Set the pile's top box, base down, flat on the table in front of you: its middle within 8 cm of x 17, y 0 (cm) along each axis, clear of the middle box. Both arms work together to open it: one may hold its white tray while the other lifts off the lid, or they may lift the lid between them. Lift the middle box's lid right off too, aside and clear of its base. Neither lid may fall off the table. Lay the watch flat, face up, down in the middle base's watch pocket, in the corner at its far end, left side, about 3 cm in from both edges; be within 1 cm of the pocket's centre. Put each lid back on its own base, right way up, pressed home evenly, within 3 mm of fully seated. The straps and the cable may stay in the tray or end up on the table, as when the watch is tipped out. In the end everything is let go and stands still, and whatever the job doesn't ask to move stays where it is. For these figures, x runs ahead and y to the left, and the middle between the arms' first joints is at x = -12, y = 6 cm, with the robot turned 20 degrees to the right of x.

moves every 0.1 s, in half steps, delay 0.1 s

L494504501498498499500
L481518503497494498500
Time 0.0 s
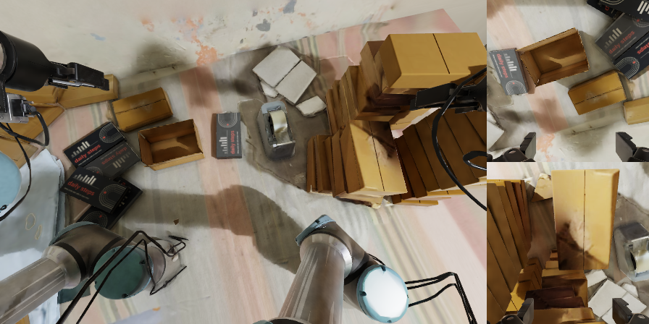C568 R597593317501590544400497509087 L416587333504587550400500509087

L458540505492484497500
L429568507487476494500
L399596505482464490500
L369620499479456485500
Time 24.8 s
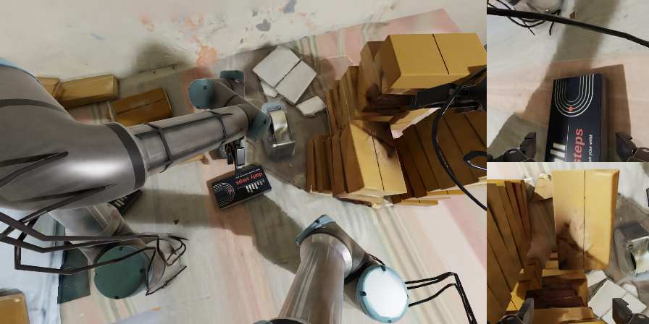C568 R597593317501590544400497509087 L488676311497572430463564567087

L498514506516454536500
L498514506517448539500
L498516506519442540500
L500516507519438540500
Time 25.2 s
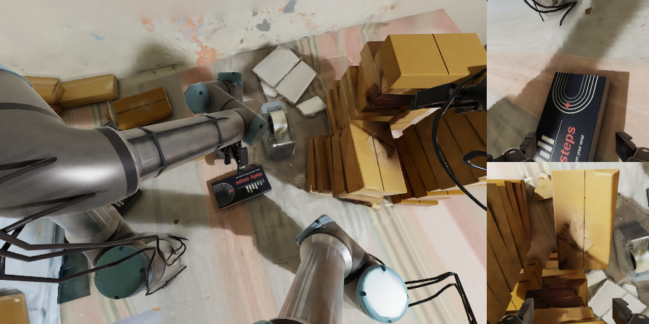C568 R597593317501590544400497509087 L487678312499576435442553562087

L500516507517434541500
L499514509517432541500
L499514509517430541500
L499514509517428539500
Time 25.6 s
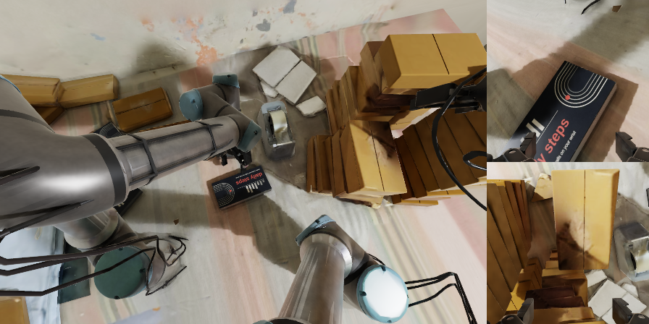C568 R597593317501590544400497509087 L487680313503581441420537547087

L499512509515426537500
L499510509515426535500
L499510509514426532500
L500508510513428531500
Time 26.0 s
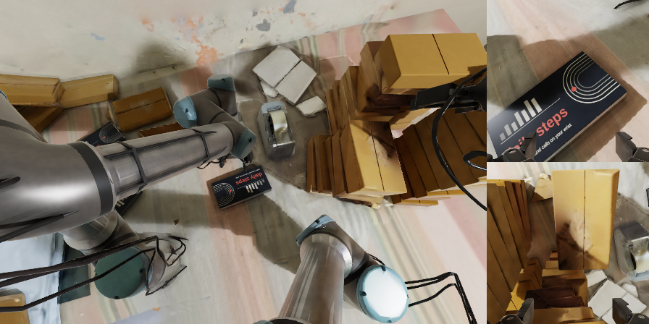C568 R597593317501590544400497509087 L487681315506585448404520522087

L500506510512432528500
L500506507510436524500
L500504507510440521500
L498504506508444520500
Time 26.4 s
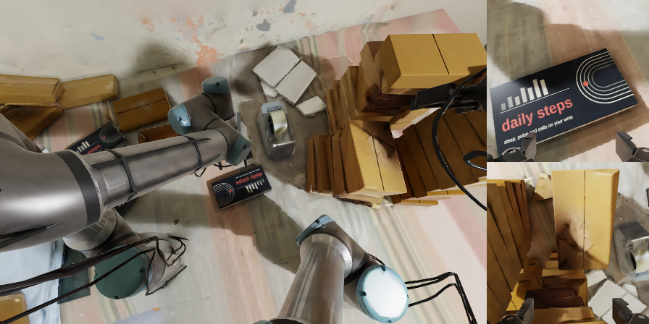C568 R597593317501590544400497509087 L487682316510589455401508494087

L499502504506450516500
L499502504505458513500
L500500503503466509500
L500500500503476507500
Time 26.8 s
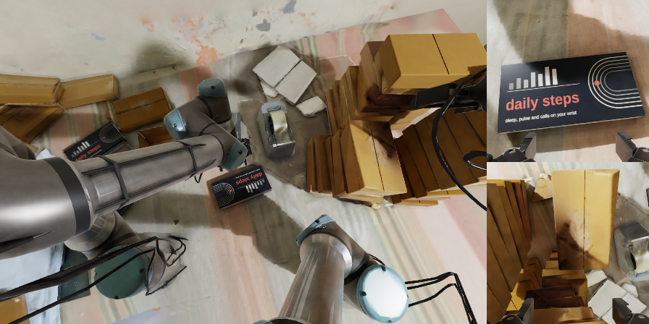C568 R597593317501590544400497509087 L487683317513591460404501473087

L500498500502486504500
L500498497500492503500
hold
hold
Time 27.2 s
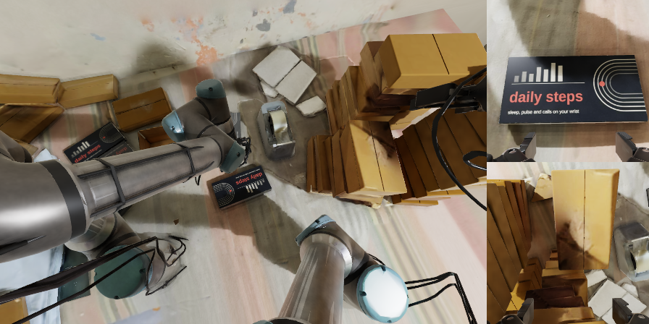C568 R597593317501590544400497509087 L487683318514591462406500466087

hold
hold
R482506497500498500500
R436522487498490499500
R372548470498478499500
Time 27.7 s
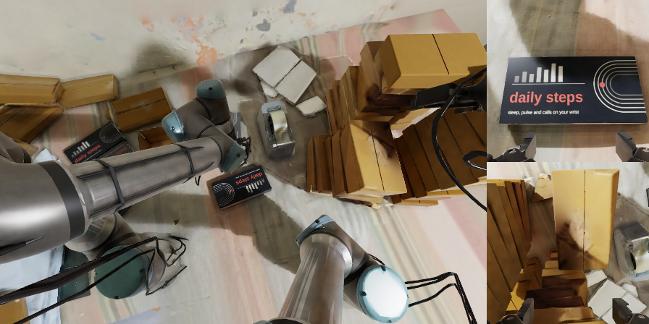C568 R596594317501590544400497508087 L487683317514591462406499465087

R310578444497466498500
R268604414498458496500
R310588424498464496500
R307600402498462496500
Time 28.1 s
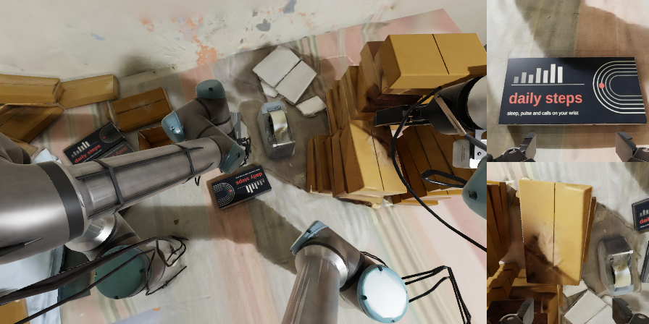C568 R577601311497590543400498497087 L487683317513591462406499465087

R321604390498462496500
R336606386500462497500
R369590401500468497500
R413564429501478498500
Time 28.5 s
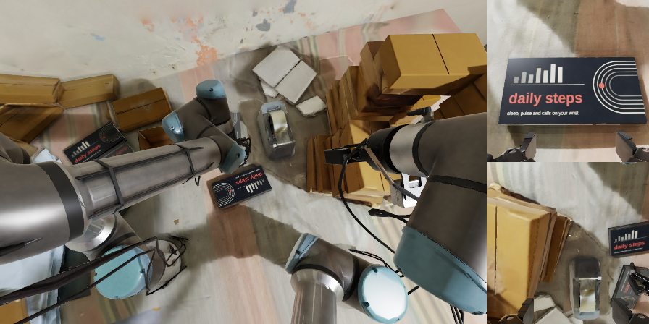C568 R555613299491591542402499481087 L487683317513591462406499465087

R449540457500486500500
R474522477500492500500
R488512489
R495506494
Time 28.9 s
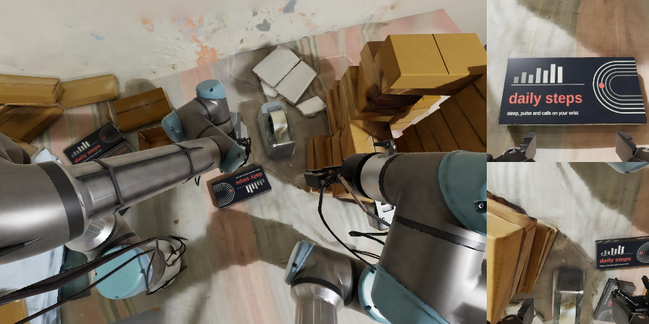C568 R547619293489591541403500474087 L487683317513591462406499465087

R497504498
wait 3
R496504502
R492516511497500500500
R482534526494498501500
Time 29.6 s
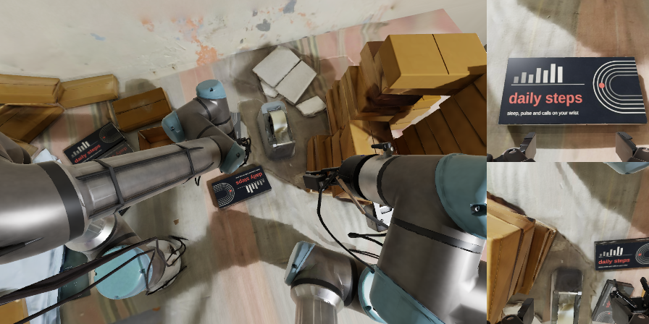C568 R546620292488591541404500473087 L487683317513591462406499465087

R467556540490498500500
R447584551487496501500
R422610556484494501500
R396638552483494500500
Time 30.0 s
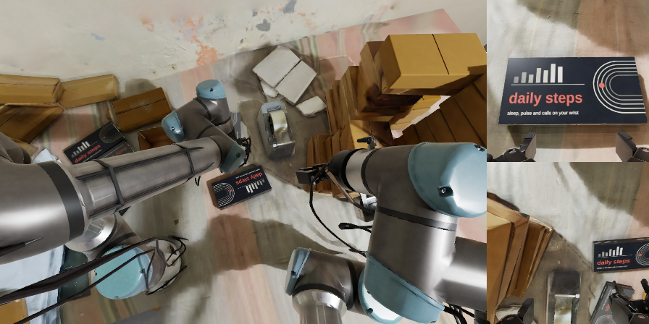C568 R543626297488592538404498472087 L487683317513591462406499465087

R369662538481494499500
R349680514482492497500
R337692486485492494500
R334696458487492494500
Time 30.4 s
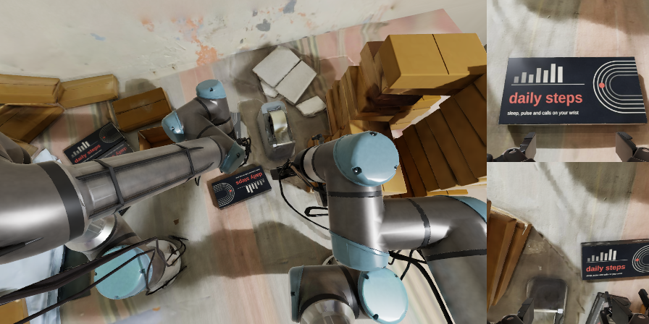C568 R528644302487594530405496470087 L487683317514591462406499465087

R374650456492494494500
R384644439495496494500
R398634426495496494500
R405628419497496493500
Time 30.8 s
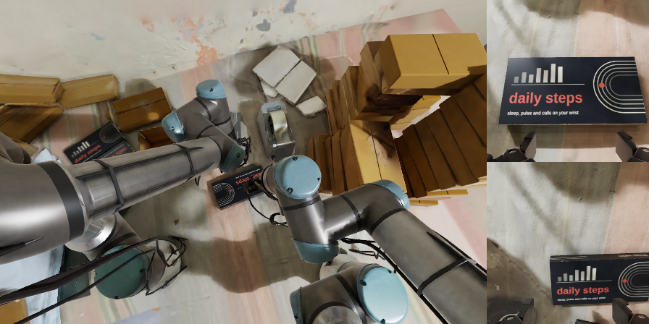C568 R511664297488596526406497467087 L487683317514591462406499465087

R419612420497496493500
R441586434
R462556454
R481534472
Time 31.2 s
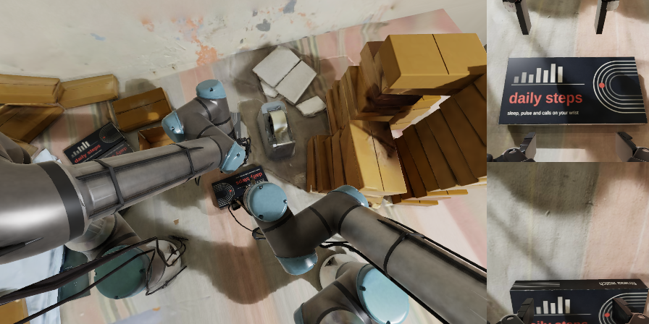C568 R501677288490597524406499465087 L487683317514591462406499465087

R490518486
R496508492
R500504497
hold
